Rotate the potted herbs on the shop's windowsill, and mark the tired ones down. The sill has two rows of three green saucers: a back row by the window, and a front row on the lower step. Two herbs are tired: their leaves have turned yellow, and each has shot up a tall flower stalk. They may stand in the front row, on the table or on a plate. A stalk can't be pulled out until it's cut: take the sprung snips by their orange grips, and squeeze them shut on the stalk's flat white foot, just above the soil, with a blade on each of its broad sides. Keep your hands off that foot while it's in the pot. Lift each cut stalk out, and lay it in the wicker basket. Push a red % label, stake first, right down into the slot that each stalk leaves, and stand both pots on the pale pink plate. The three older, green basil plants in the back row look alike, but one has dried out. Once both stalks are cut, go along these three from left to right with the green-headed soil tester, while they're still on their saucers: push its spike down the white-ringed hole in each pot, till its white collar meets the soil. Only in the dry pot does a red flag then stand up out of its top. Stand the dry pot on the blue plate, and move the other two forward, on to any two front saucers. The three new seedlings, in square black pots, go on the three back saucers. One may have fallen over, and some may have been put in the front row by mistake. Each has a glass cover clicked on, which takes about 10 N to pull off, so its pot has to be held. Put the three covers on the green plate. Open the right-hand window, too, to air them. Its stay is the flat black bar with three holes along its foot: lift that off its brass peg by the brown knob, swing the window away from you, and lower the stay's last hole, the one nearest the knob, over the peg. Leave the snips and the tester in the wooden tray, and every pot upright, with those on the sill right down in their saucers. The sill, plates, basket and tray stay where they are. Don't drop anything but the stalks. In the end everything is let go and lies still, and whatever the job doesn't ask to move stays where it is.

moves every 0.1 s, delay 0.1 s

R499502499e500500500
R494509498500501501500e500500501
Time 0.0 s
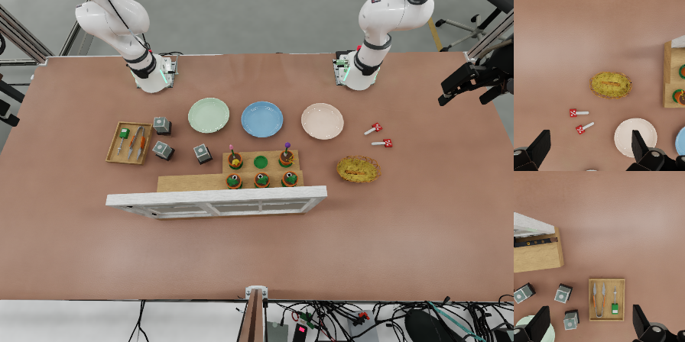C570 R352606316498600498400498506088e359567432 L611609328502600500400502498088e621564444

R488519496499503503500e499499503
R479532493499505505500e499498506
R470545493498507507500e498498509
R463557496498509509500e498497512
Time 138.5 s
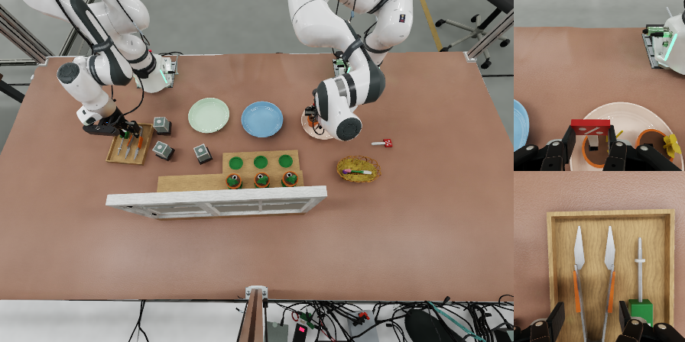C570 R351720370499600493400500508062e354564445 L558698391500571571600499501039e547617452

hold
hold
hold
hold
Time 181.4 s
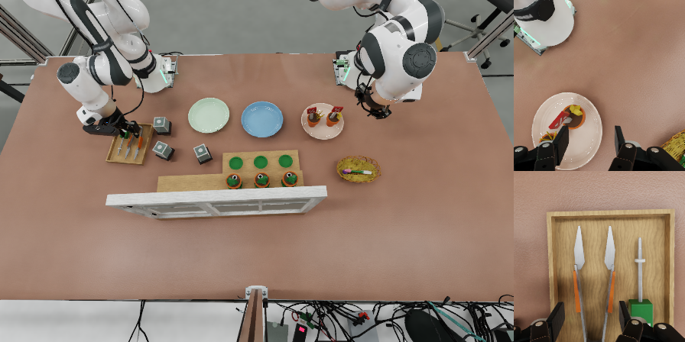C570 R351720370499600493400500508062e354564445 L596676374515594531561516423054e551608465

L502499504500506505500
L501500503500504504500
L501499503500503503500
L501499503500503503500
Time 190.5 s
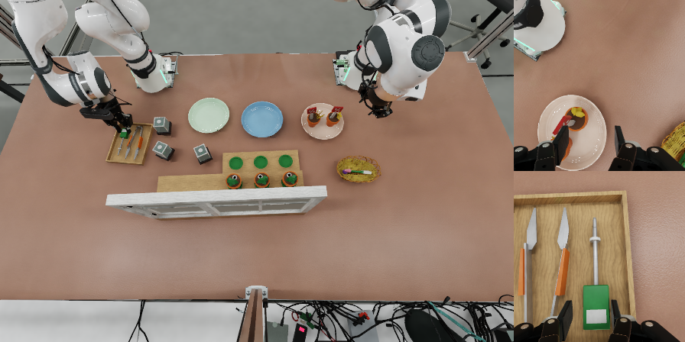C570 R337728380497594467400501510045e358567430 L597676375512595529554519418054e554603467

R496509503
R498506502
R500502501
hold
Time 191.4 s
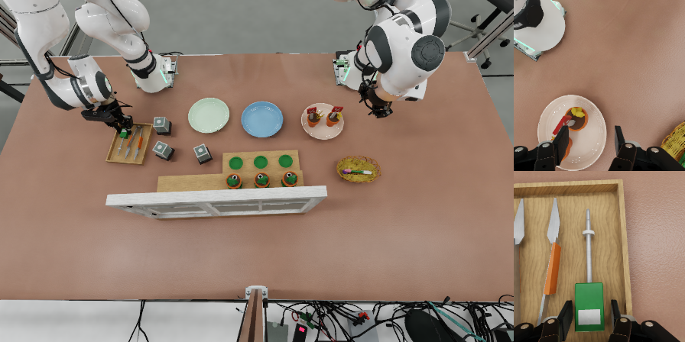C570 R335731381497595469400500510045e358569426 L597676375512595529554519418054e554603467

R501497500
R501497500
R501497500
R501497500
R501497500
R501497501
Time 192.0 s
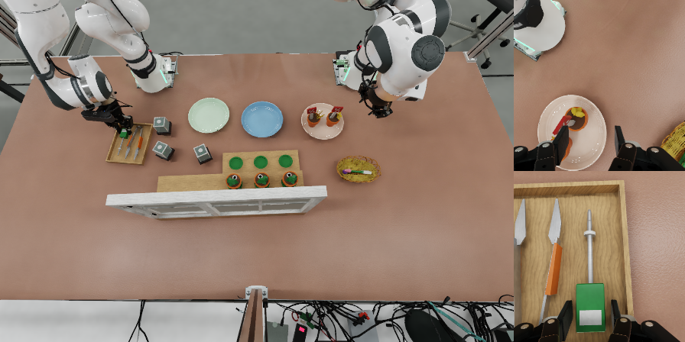C570 R335731380497595469400500509045e358569426 L597676375512595529554519418054e554603467

R501498502
R501499503
R501500503
R501500504
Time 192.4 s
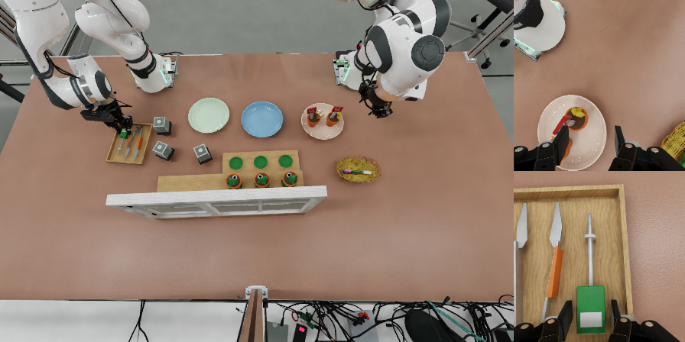C570 R335730380497595468400500510045e358568427 L597676375512595529554519418054e554603467

R501501503500500500472
R501500502500500500473
R500500501500499500474
R500500500500499500488
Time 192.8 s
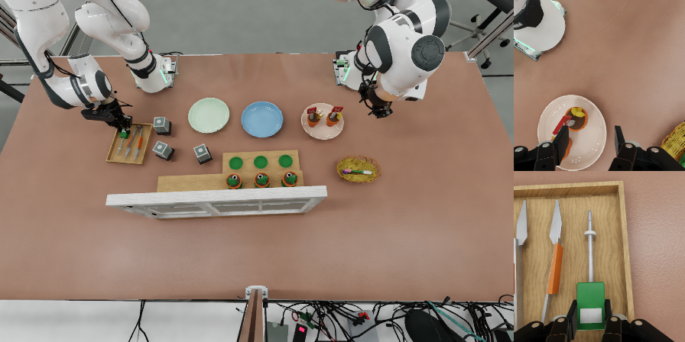C570 R336730381497595469401500510030e358568427 L597676375512595529554519418054e554603467

R499500499500499500488
R499500499500499500488
hold
hold
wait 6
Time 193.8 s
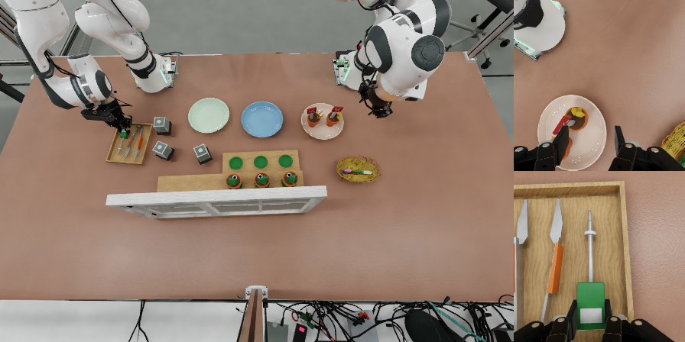C570 R336730381497595469400500509030e358568427 L597676375512595529554519418054e554603467

hold
hold
R500491500
R500482500
R504459500500498500490
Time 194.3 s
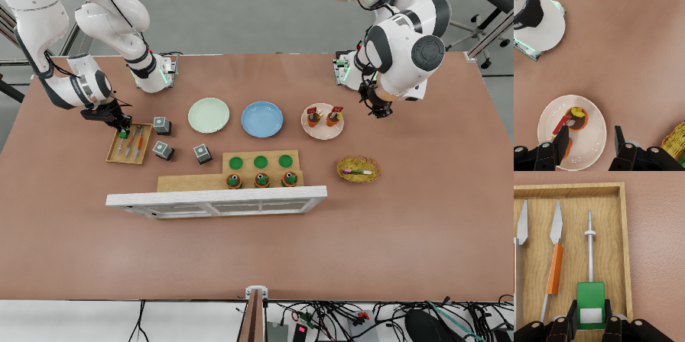C570 R335730380497595469400500509030e358568429 L597676375512595529554519418054e554603467

R509438500499495500490
R521428500498492499490e404501604
R537423499497490498490e383514602
R541441502497490495490e391517581
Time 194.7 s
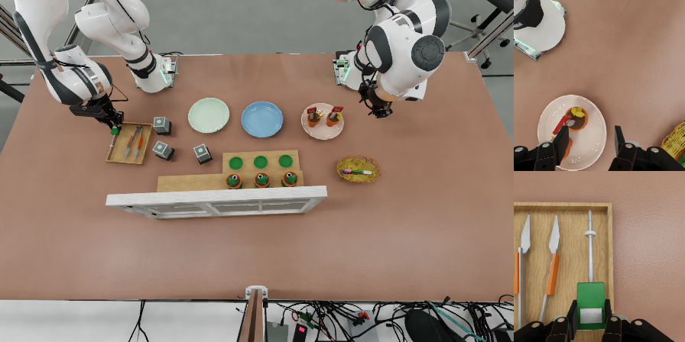C570 R332718379493595470400494506030e354565441 L597676375512595529554519418054e554603467

R558446505499488492490e396524562
R570450506501484491490e416525543
R570458505501485492490
R561464500501487495490
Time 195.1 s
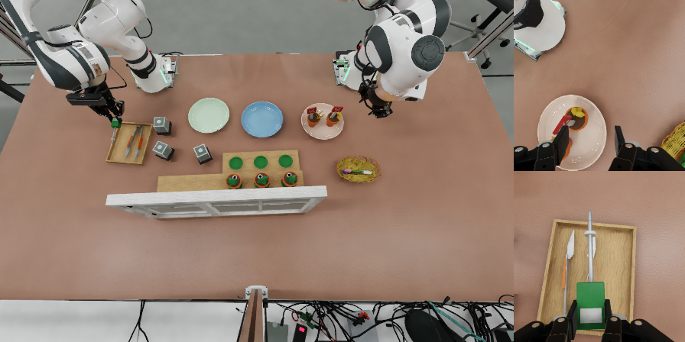C570 R345702379499595468400497495030e332568459 L597676375512595529554519418054e554603467

R552470497501489498490e506497497
R540478497502492501490e520491492
R539482495502493502490
R539486494502493503490
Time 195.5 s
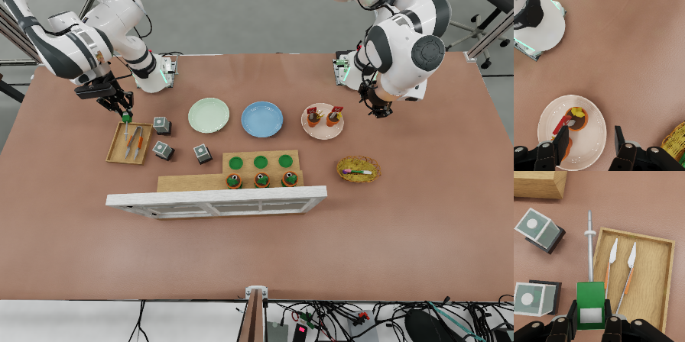C570 R361694379508594467401502484030e326571462 L597676375512595529554519418054e554603467

R545488495503492503490
R539491496504493504490e538485478
R541493496504493504490e543484475
R542494495504493505490
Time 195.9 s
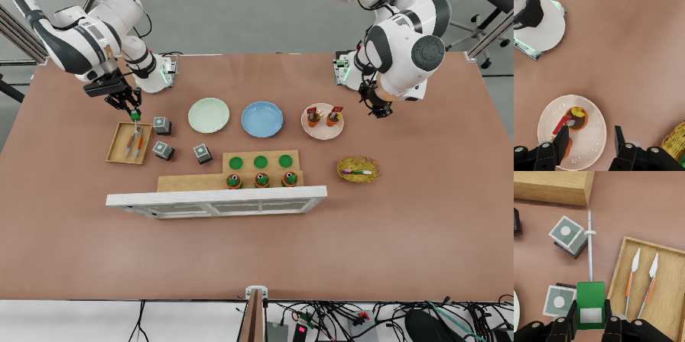C570 R372690379511594466403503477030e329570460 L597676375512595529554519418054e554603467

R544496493503493505490
R543498493503493504490
R540500495503494504490
R535502495503495503490
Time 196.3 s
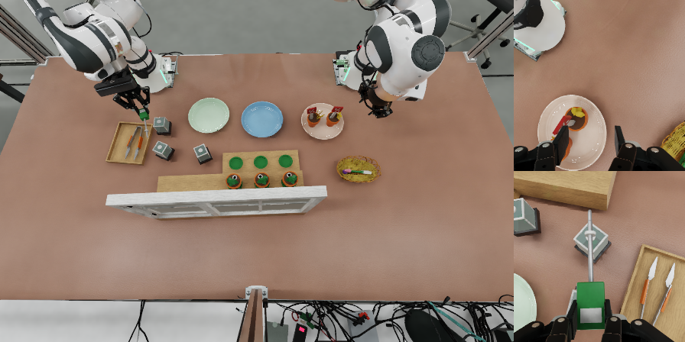C570 R382687378512594467405502470030e335567456 L597676375512595529554519418054e554603467

R531502496503496503490
R528502496503497502490
R525502496502497502490
R523502496502497502490
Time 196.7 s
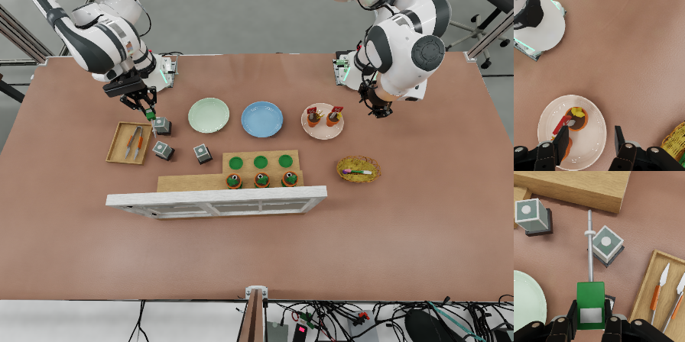C570 R388687377512594468406501467030e339566453 L597676375512595529554519418054e554603467

R522503497502497502490
R522503498502498502490
R523503498503498502490
R521503498503498502490e521497484
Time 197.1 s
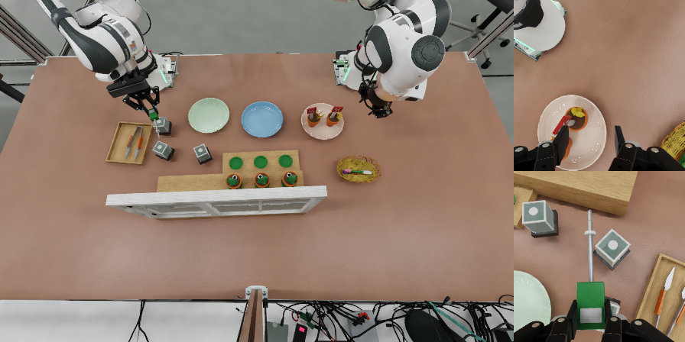C570 R391687377513594468406501465030e341566452 L597676375512595529554519418054e554603467

R518503498502498502490e520497485
R514504498502499502490
R509503497502500502490
R507503496502501502490
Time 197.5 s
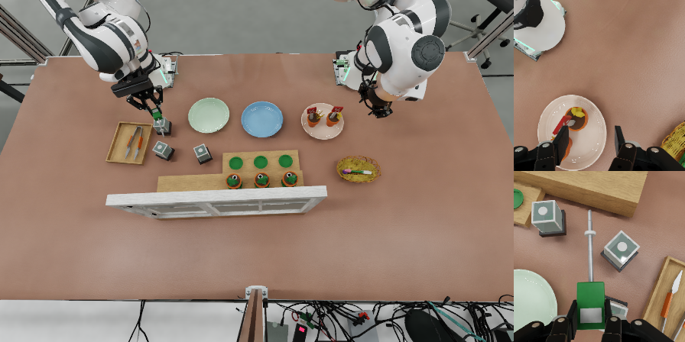C570 R394687377514594469407501462030e342565450 L597676375512595529554519418054e554603467

R507503496502501502490
R506503497502501502490
R505504499502501503490
R502504500502501503490
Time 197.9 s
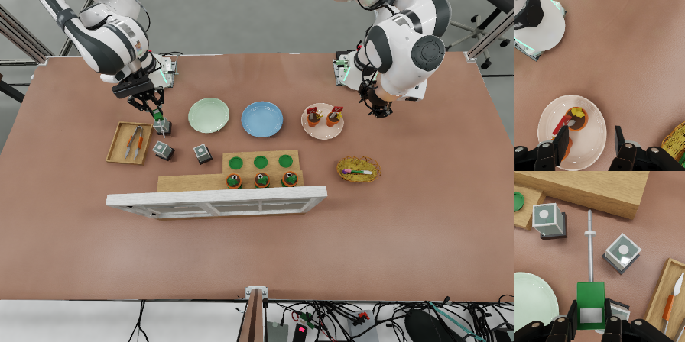C570 R396687376514594469407501463030e343565449 L597676375512595529554519418054e554603467

R500503501
R498501501
R498499502
R499497502
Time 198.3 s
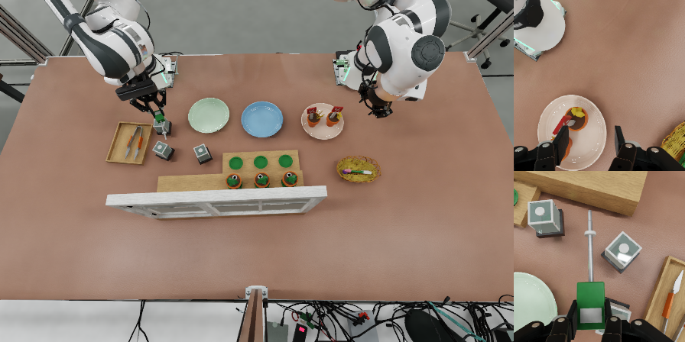C570 R396688376510595471407499464030e348565447 L597676375512595529554519418054e554603467

R500497502
R500497501
R500497501
R500497501
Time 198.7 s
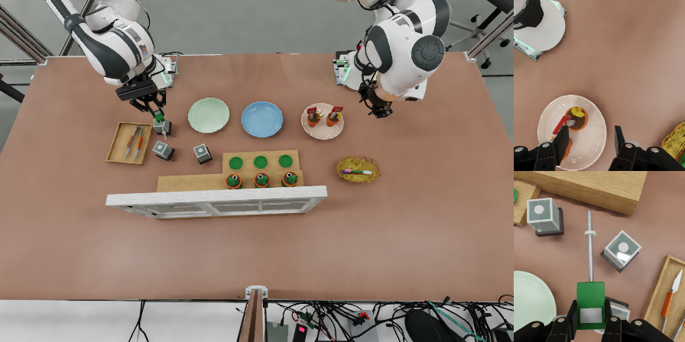C570 R396688376510595471407498464030e348565447 L597676375512595529554519418054e554603467

R500497501
R500497501
R500498501
hold
R498500501
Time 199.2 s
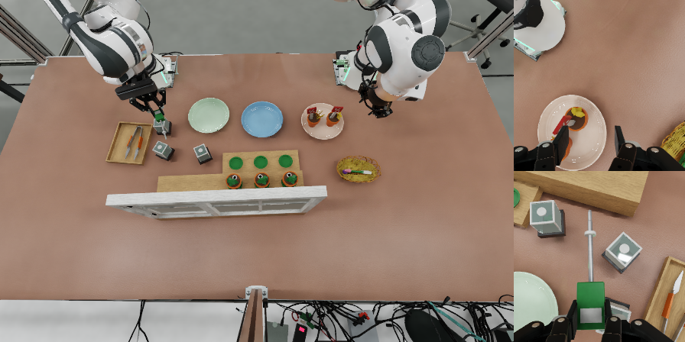C570 R396687376511595471407499464030e347565447 L597676375512595529554519418054e554603467

R498502501
R498503502
R499503502
R499503502
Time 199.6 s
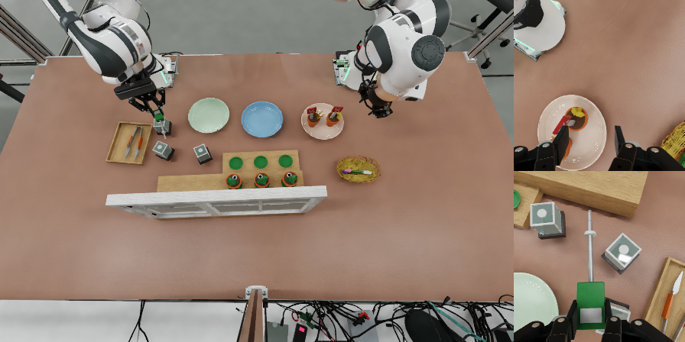C570 R396687376511595471407500464030e346565448 L597675375512595529554519418054e554603467

R500502501
hold
R501500499e499500500
R501499495498499500490e500500500
R502498490497498500490e501500500
R503496483495497500490e503500500
R504493475492495501490e505499499
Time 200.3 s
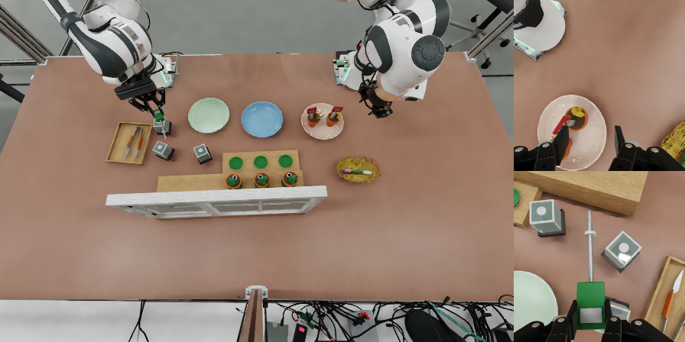C570 R396687376511595471407500463030e346565448 L597675375512595529554519418054e554603467

R505490466490494502490e508499499
R507486458488493503490e511498498
R510482452486493503490e515498498
R513479447484492504490e519498497
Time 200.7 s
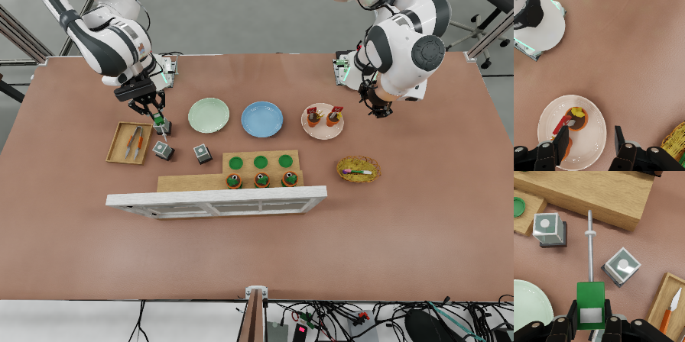C570 R397685370514593465409497458030e346565448 L597675375512595529554519418054e554603467

R517478444483491504490e523497496
R523476442483490504490e528497495
R528475441483489505490e532497493
R533473439482488506490e536497491
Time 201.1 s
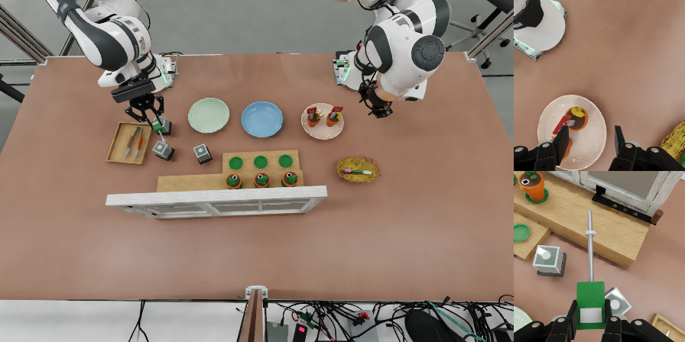C570 R402678356518586452415490449030e347565448 L597675375512595529554519418054e554603467

R539472438482487506490e540497490
R547471440482485506490e542498489
R554471442482483506490e544499489
R560470445483482506490e544500488
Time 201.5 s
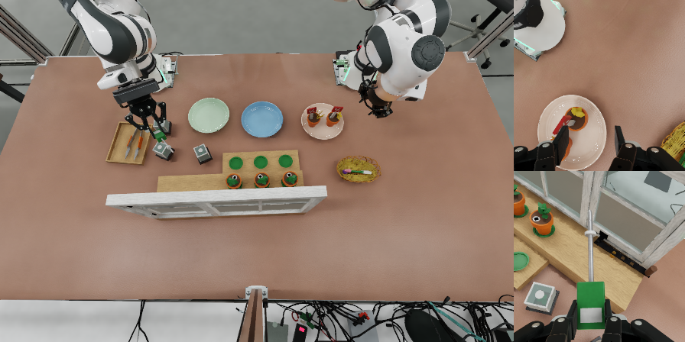C570 R411668341524577440424477439030e352564447 L597675375512595529554519418054e554603467

R567470451484480506490e545501488
R573470455485479506490e545502487
R579470459484477507490e545503487
R584473466485475508490e545504487
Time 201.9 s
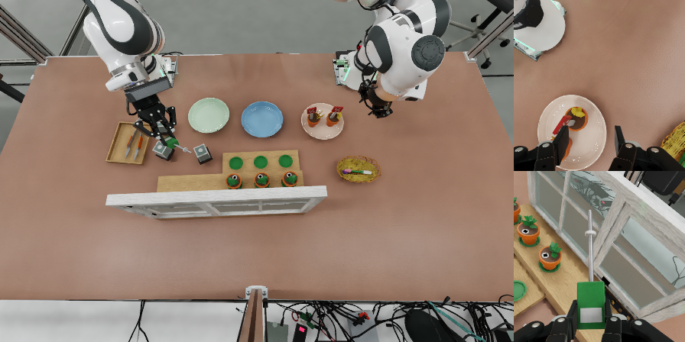C570 R428656328536567434439464430030e359564446 L597675375512595529554519418054e554603467

R589478473486473510490e544505486
R593484481487472511490e543506485
R597490490490472511490e543508485
R601497501492472512490e544509485
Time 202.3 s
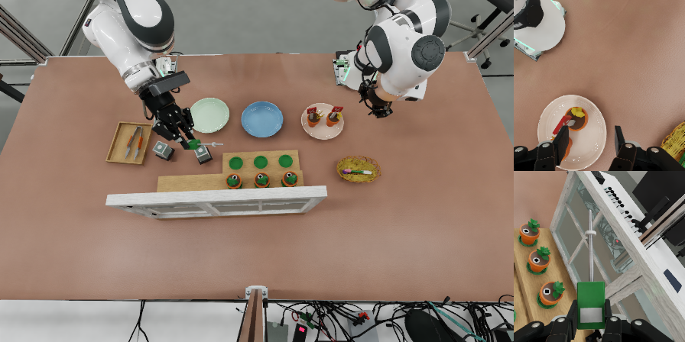C570 R450645321549559436463447423030e367564444 L597675375512595529554519418054e554603467

R602503511493472513490e544510484
R600510517494472514490e544511484
R597516522495472515490e544513483
R592524525496472517490e544514482
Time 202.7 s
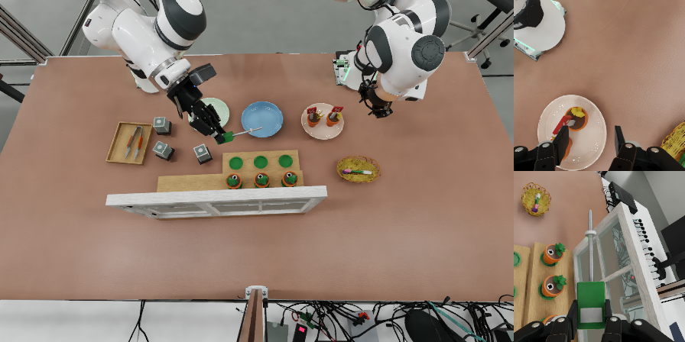C570 R475642325560560447494437423030e374566442 L597675375512595529554519418054e554603467

R585531528497473519490e543516481
R578539531497474520490e543517481
R572544533497475521490e542518480
R565549534497476523490e542520480
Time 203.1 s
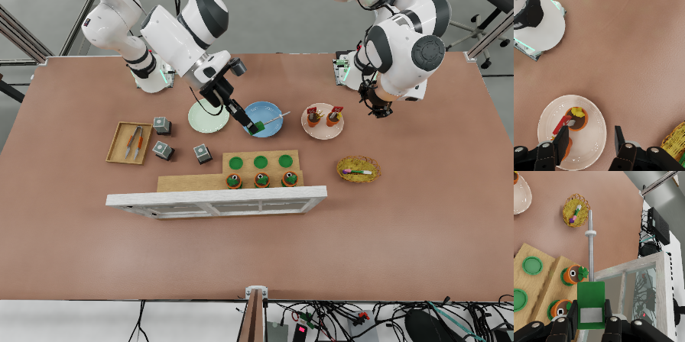C570 R496645334562568461528434431030e382568439 L597675375512595529554519418054e554603467

R558553533497478524490e541521480
R551556530496480525490e540522479
R543558527495481525490e539523479
R536559524494483525490e538524479
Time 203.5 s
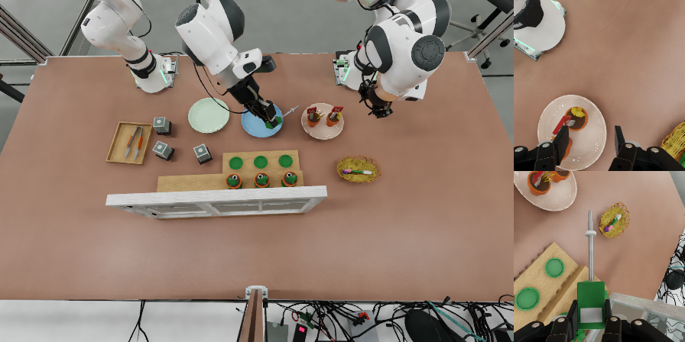C570 R510655345554579470559440446030e389572436 L597675375512595529554519418054e554603467

R530559520493484525490e537525480
R525557515492486525490e536526480
R521555510490488525490e535527480
R517552504489489525490e534528480
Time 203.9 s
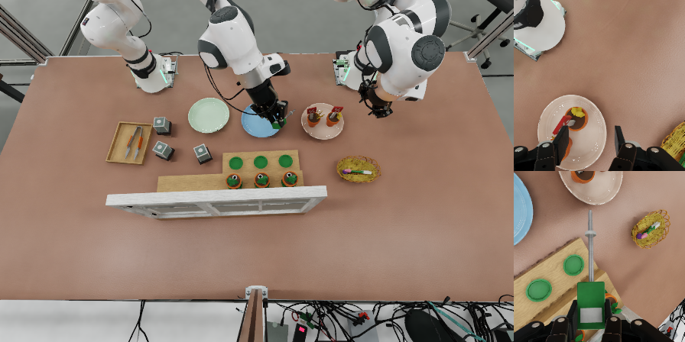C570 R515667351538588471581453464030e396576432 L597675375512595529554519418054e554603467

R515549499487491523490e533529480
R513546493486492522490e532529480
R512542489485493520490e531530481
R512538485484494519490e530530481
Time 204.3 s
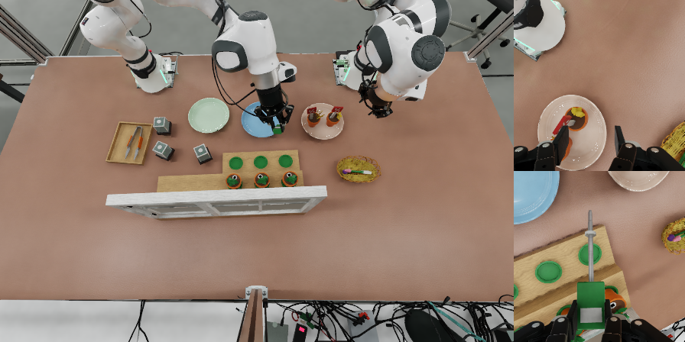C570 R515676350521590462593469480030e402580428 L597675375512595529554519418054e554603467

R512533482483495517490e529531482
R514528479482496515490e528531482
R515524477481497513490e527531483
R516520476480498512490e526531484
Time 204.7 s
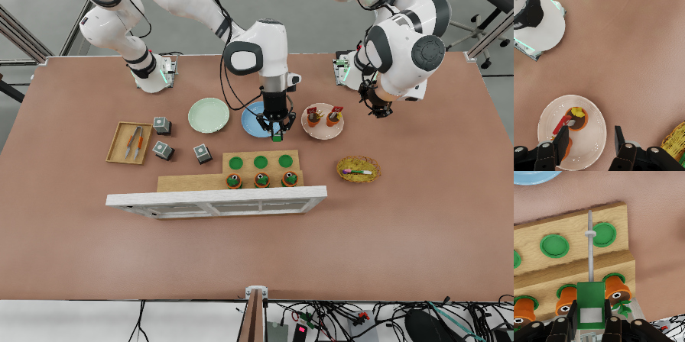C570 R514680343509584447598484492030e406585425 L597675375512595529554519418054e554603467

R518517475480498510490e525531484
R520514475480498508490e524531485
R522511475481498506490e522531485
R522508476481498504490e521531486
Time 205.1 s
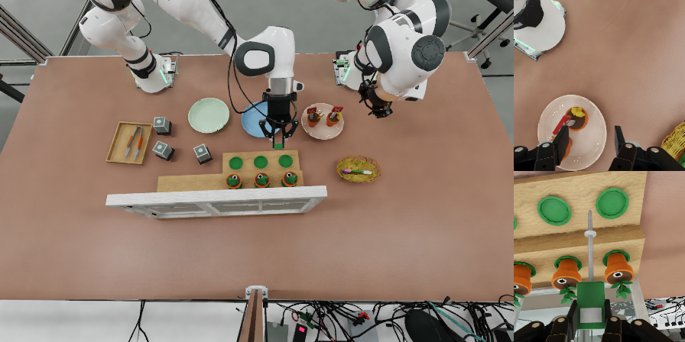C570 R515679335502572431600495497030e410590422 L597676375511595529554519418054e554603467

R523506477481498503490e520530486
R524505479482498502490e519530487
R524504481483498501490e519529488
R525504484484499500490e518529489
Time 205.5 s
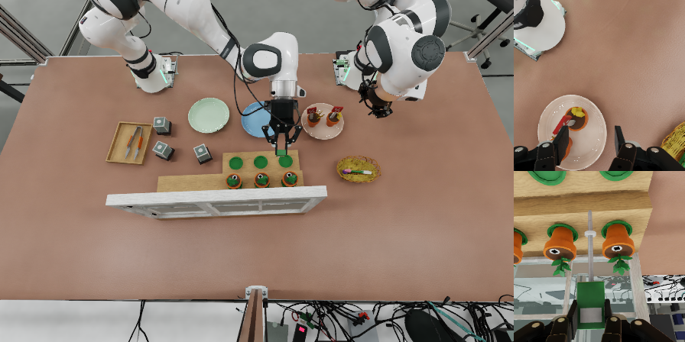C570 R517675326500558419600501500030e412594420 L597676375511595529554519418054e554603467

R525503486484499499490e517528489
R526504488485498498490e517528490
R525505490487498497490e516527490
R524507492488498497490e515526491
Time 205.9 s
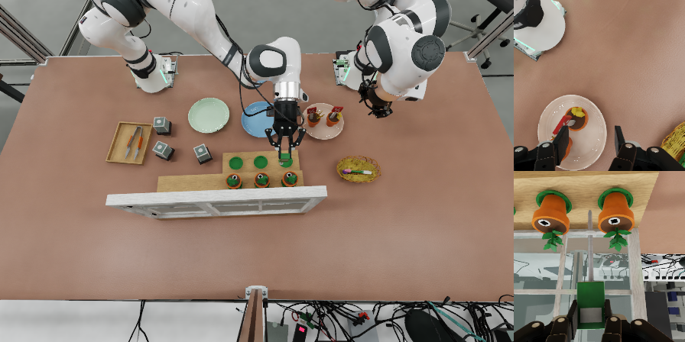C570 R519670320499545411600503501030e414597418 L597676375511595529554519418054e554603467

R523507494489498497490e514524492
R523509496491498497490e513524493
R522511498492498496490e513522493
R521513501494498496490e512521494
